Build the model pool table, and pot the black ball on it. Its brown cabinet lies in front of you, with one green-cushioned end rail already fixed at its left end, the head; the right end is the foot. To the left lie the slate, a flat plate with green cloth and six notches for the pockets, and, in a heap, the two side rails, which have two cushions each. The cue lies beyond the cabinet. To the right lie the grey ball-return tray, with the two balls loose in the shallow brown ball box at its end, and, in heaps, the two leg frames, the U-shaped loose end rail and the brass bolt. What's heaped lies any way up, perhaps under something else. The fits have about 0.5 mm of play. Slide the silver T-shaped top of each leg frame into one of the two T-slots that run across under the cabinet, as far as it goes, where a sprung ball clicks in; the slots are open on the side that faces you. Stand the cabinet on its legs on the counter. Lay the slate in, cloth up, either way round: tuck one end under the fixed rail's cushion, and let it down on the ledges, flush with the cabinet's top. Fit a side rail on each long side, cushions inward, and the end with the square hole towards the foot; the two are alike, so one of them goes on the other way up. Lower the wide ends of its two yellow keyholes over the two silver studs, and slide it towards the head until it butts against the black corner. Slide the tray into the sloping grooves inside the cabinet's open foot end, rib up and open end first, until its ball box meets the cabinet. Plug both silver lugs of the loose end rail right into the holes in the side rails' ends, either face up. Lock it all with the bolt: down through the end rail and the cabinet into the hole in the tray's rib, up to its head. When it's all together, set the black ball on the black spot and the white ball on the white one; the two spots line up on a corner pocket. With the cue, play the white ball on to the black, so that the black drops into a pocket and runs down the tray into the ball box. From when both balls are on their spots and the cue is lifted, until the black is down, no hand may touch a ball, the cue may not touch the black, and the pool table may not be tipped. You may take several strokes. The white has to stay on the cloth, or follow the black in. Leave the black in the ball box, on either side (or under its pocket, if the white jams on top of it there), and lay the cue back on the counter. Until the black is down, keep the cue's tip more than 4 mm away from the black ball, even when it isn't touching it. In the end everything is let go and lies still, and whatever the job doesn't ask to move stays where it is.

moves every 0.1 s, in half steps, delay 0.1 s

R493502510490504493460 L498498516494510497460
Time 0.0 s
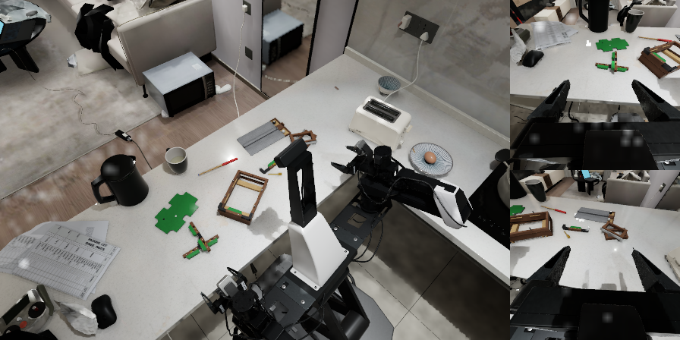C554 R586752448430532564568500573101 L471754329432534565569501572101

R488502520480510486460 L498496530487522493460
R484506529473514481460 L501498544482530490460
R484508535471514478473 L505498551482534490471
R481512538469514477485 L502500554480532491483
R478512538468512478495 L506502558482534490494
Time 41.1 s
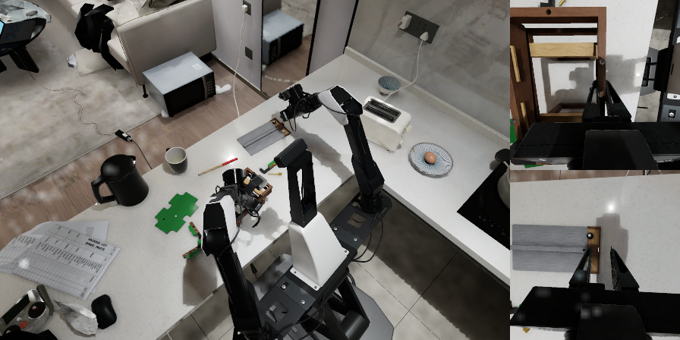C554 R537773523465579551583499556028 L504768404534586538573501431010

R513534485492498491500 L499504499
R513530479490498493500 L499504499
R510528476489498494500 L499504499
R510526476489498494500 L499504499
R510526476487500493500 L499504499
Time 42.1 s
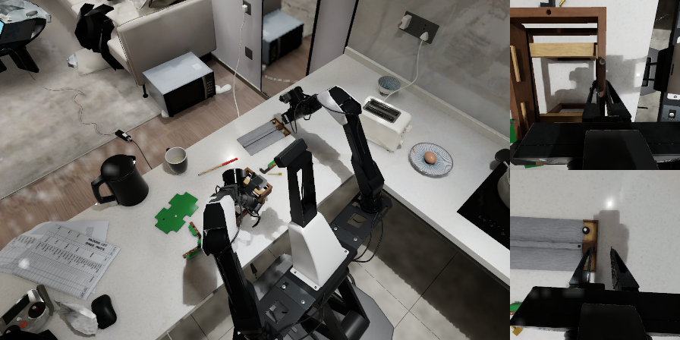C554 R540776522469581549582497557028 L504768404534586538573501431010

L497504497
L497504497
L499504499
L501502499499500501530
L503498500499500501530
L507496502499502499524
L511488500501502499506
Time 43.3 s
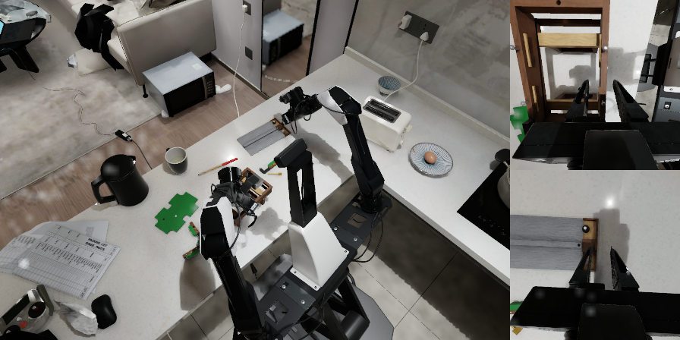C554 R540777522469581549582497557028 L498761401531587537576501435039

L460462511509468494533
L452470522509464497520
L447468526508464500500
L444470529510464499500
L442472532511464497500
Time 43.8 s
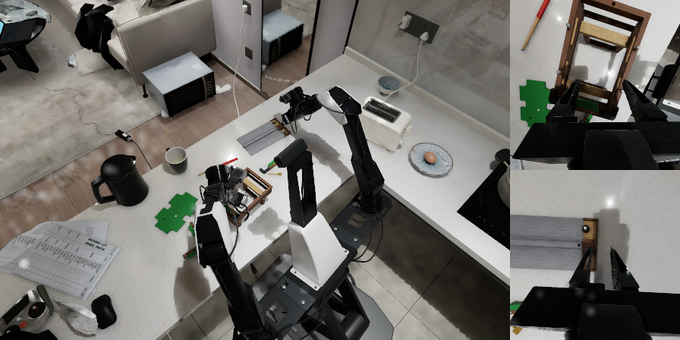C554 R540777522469581549582497557028 L485756406518585549592503462071

L436476529510464499500
L435478527510466499500
L463484516507482499500
L460488514507480499500
L449488516506472497500
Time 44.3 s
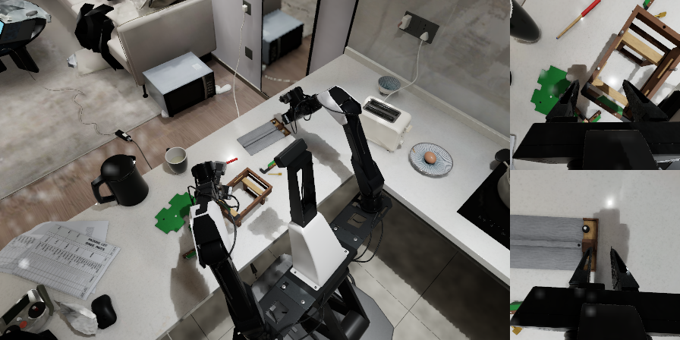C554 R540777522469581549582497557028 L470754411504583556599504487071

L460488514504480499500
L460490514506480500500
L449494513507472499500
L462494509507480499500
L462500506506480500500
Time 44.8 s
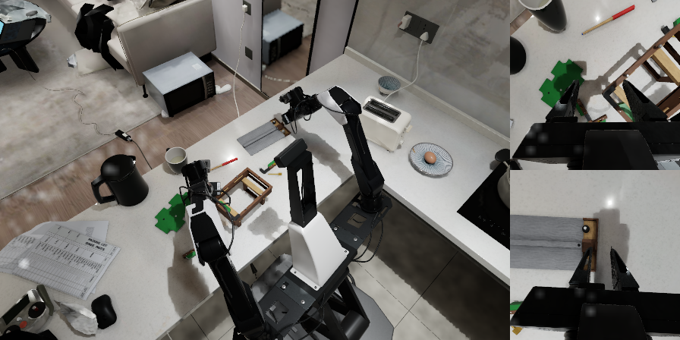C554 R540777522469581549582497557028 L456755413490582557599505510071

L450504506507472499500
L438518502506466497500
L441528496504464499500
L445534492503466497500
L446534491503466497500
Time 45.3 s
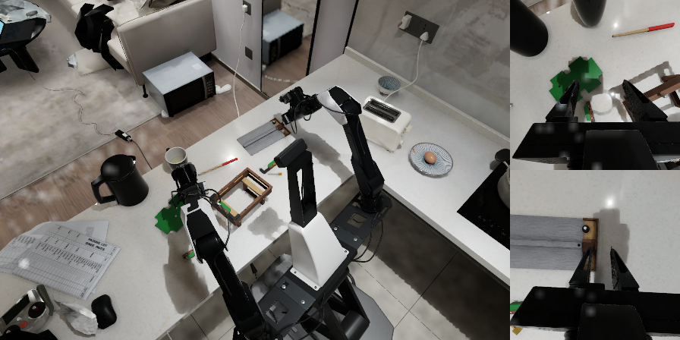C554 R540777522469581549582497557028 L441761413473580554592504539071

L470518495501480499500
L473520493501482499500
L465526490506474497500
L472518491504480499500
L475526488500482497500
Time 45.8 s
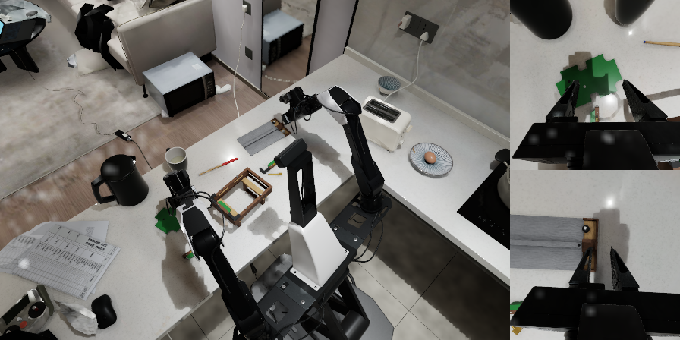C554 R540777522469581549582497557028 L429769409462580547581504559071

L466530485503474497500
L473522490504480499500
L476522490503484497500
L473516493504482499500
L466514491504480499500
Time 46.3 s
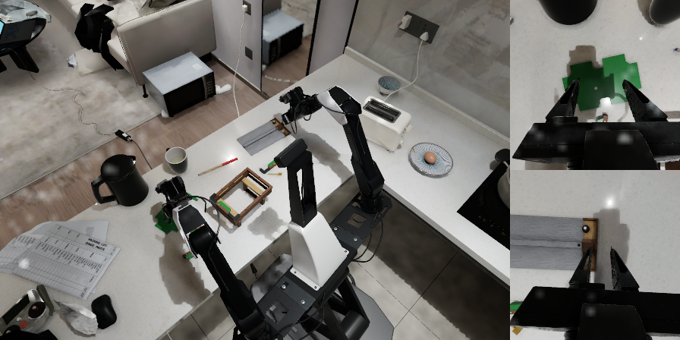C554 R540777522469581549582497557028 L420776405454580539567503574071

L482508498504488499500
L486502503504492499500
L487498504506492500500
L486496503506492500500
L491498503
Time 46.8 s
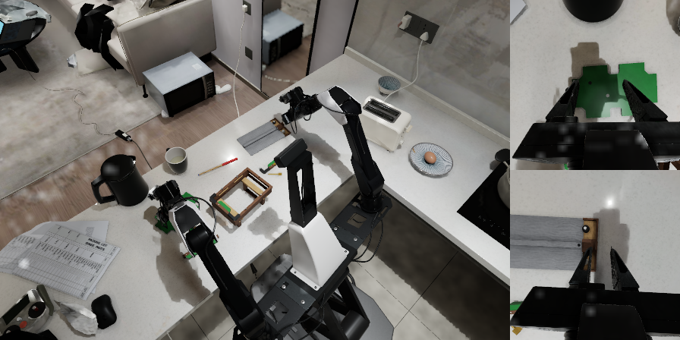C554 R540777522469581549582497557028 L414780402450580534559503581071

L494496506503496500500
L494494506504496499500
L496496507504496499500
L496496504
L501494507
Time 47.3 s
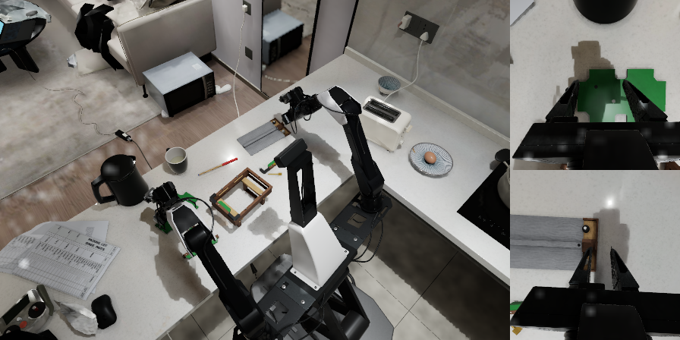C554 R540777522469581549582497557028 L411782401448579531555503584071

L504490510
L507488513
L508488511
L510488510
L510488510
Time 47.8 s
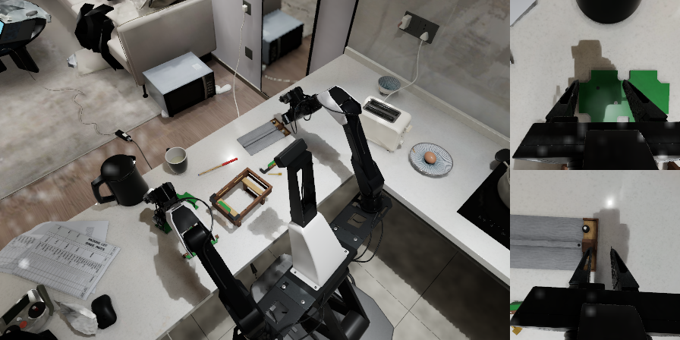C554 R540777522469581549582497557028 L410782401448579531554503584071

L507490510
L507492507
L506496506
L504498504
hold
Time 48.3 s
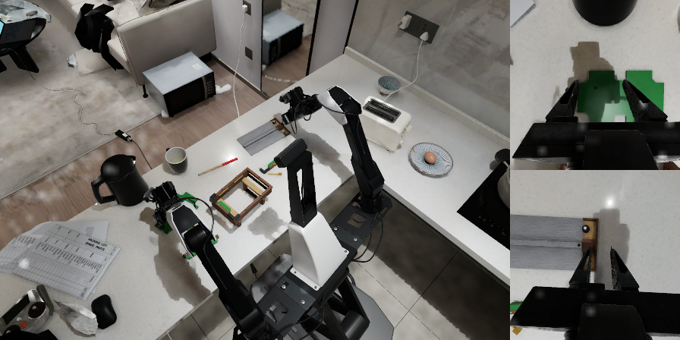C554 R540777522469581549582497557028 L411781402448579533555502583071

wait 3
L496514504
L493524510
L491528511
L491526508
L490518507
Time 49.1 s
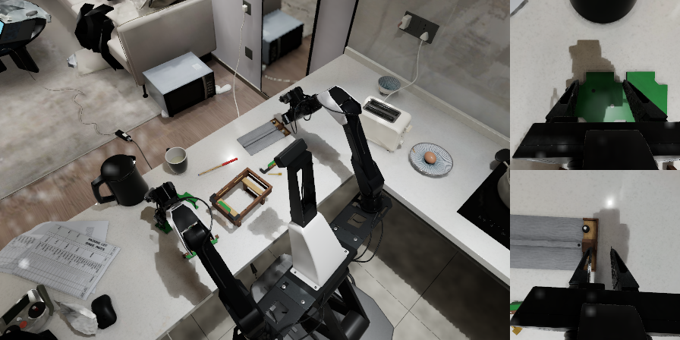C554 R540777522469581549582497557028 L410785404449579533556501583071

L490516504500502500500
L491512503
L489512500
L486514500
L486516500
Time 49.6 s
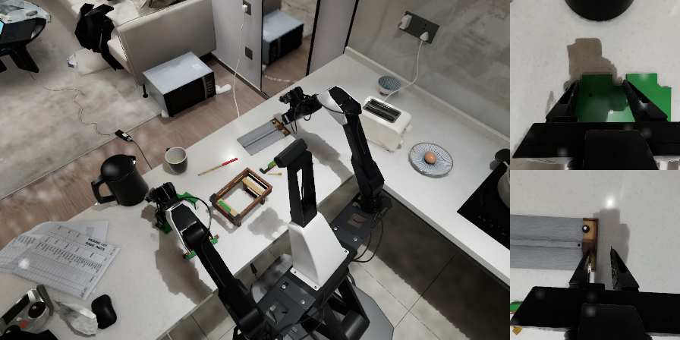C554 R540777522469581549582497557028 L410787406450579534557501582071

L490512498500498500460
L492504497500498500460
L493500496501500501460
L493500496500500503460
L493500496499498501460
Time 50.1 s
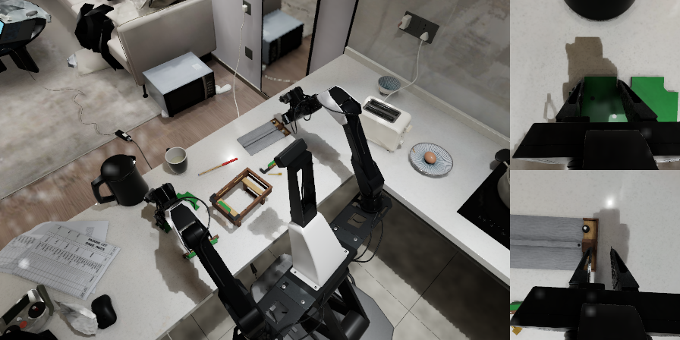C554 R540777522469581549582497557028 L409789406450579535557500582054

L493500496499498501460
L496500496
L496500496
hold
hold
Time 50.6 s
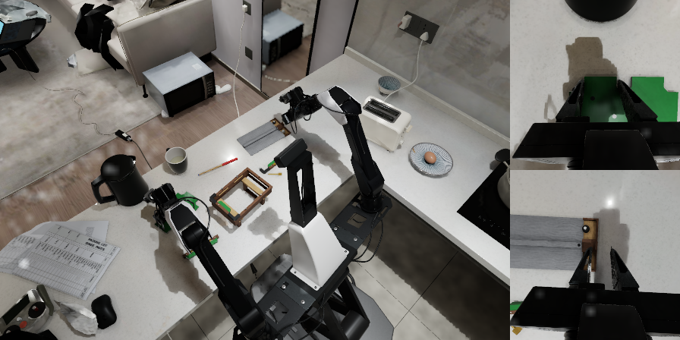C554 R540777522469581549582497557028 L409789406449579534556501583054

hold
L501474499
L506446500
L525422515504502499490
L539406532508502500490
L557402550509506497490
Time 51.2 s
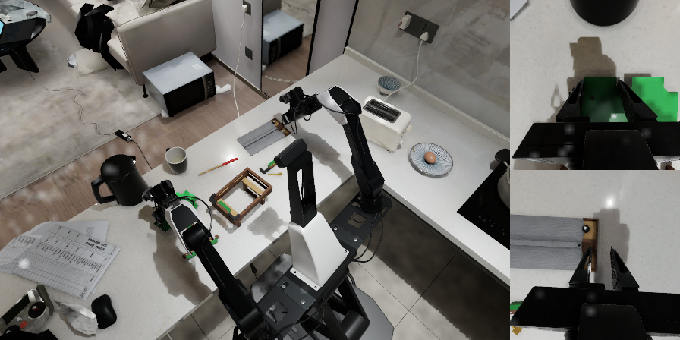C554 R540777522469581549582497557028 L411779405449580532555502583054

L564400560509508494490
L567400563511508495490
L571400562513508496490
L574422551511508497490
L574438539509508497490
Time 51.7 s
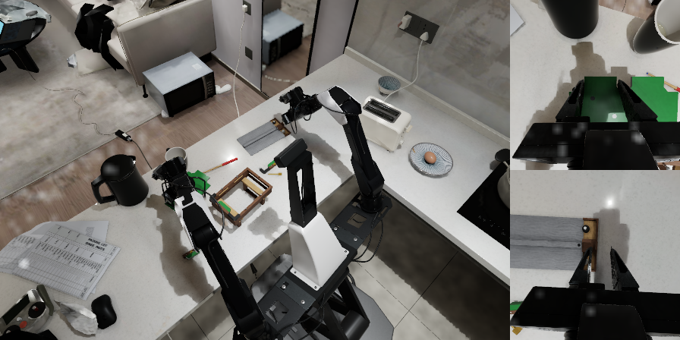C554 R540777522469581549582497557028 L426759417454580538558495581054

L573452529506508497490
L576460524506508497490
L582466518506508497490
L586472514504508496490
L589480506503508494490
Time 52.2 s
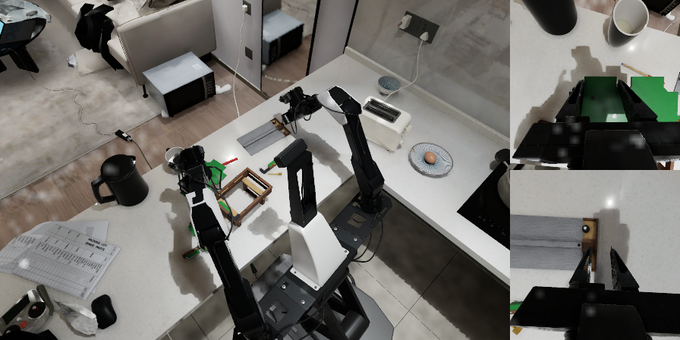C554 R540777522469581549582497557028 L442752421457580541561493579054

L588484501501508496490
L588486499501508496490
L589488497501508496490
L588488493503508497490
L588488490503510497490
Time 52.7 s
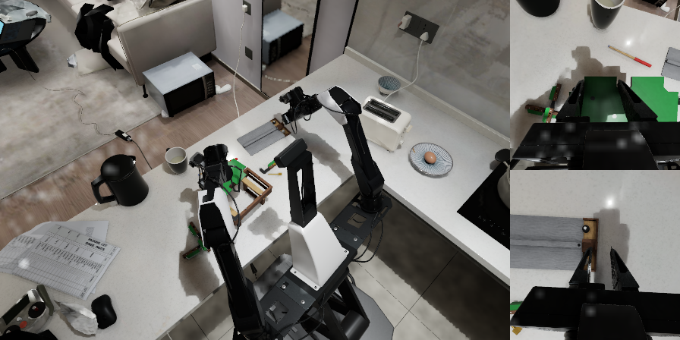C554 R540777522469581549582497557028 L461751419460581542564492577054

L558488497503508497490
L551494498503506497490
L548498495
L557500495501506496490
L548498498501506496490
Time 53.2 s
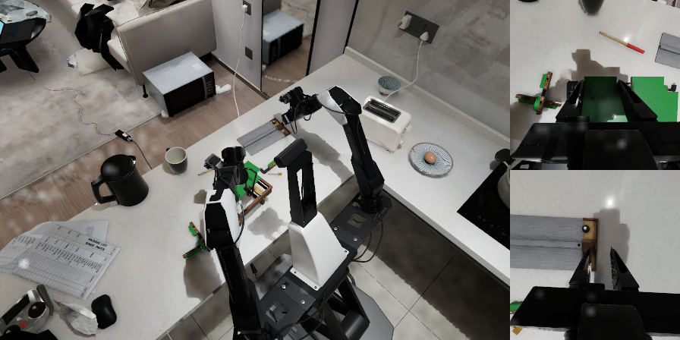C554 R540777522469581549582497557028 L473751417462582543566491575054

L527506499
L516514502
L508516500
L507514502
L507512502
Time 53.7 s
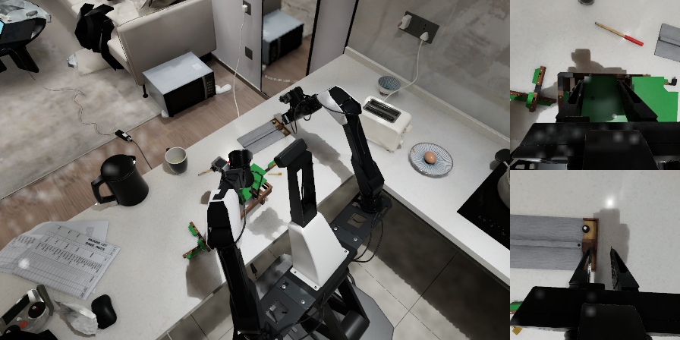C554 R540777522469581549582497557028 L476754417463582544567491574054

L504512501
L504512501
L504510501
L504504501
L504500501
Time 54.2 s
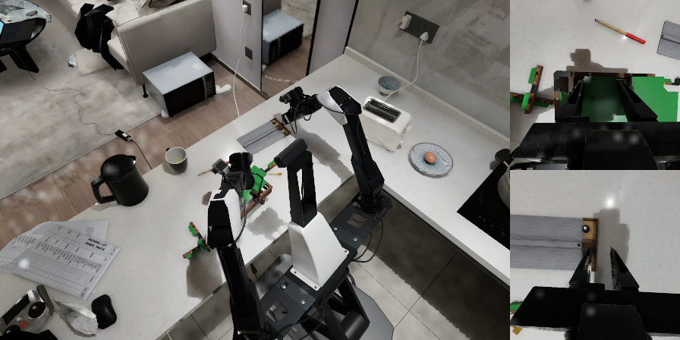C554 R540777522469581549582497557028 L477757417463582544567491574054

L503496503
L503496503
L503496503
L501496501
L501496501
hold
L501506499
L501516499
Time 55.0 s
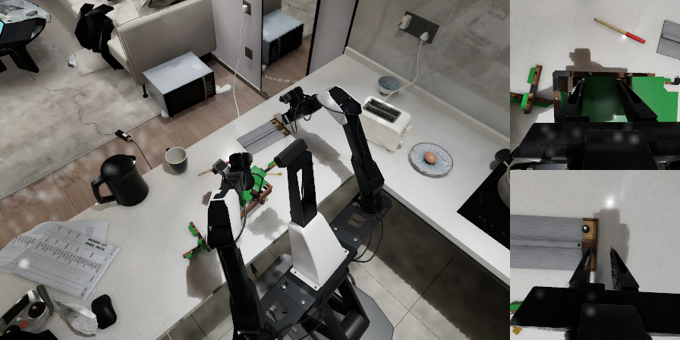C554 R540777522469581549582497557028 L477757418464582545567489574054

L501524496
L500528494
L493522496501500504490
L490518496504500507490
L486510488503498506490
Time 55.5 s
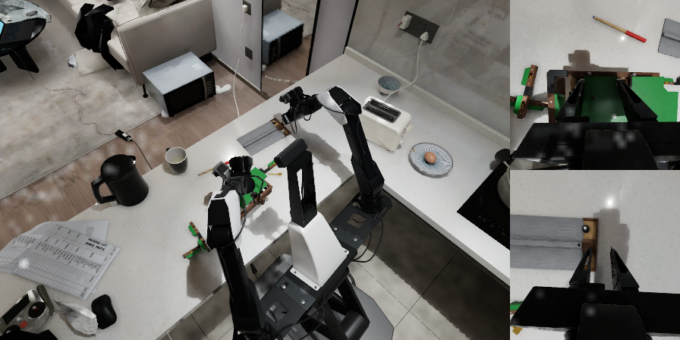C554 R540777522469581549582497557028 L477761418463580548568488573054

L483508483
L485508484
L486510486496498504490
L486510486494500506490
L483510483493498504490
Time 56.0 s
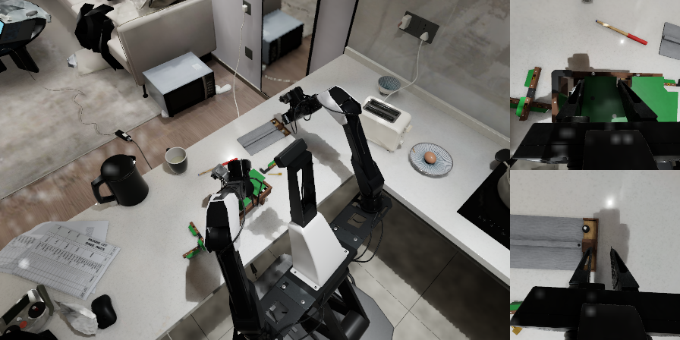C554 R540777522469581549582497557028 L475761416461578548568489572054

L489514486487498510490
L494520491481498515490
L501518496486500511490
L504516499493500504490
L504512496
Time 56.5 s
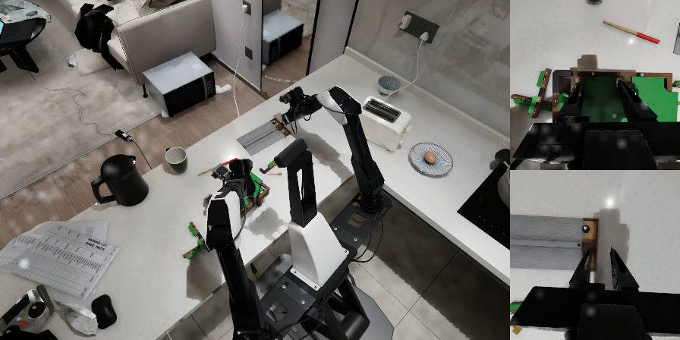C554 R540777522469581549582497557028 L473761415455578543567499574054

L504512496
L501512496
L501512496
L501512496
L503510497
L503510497
L503510497
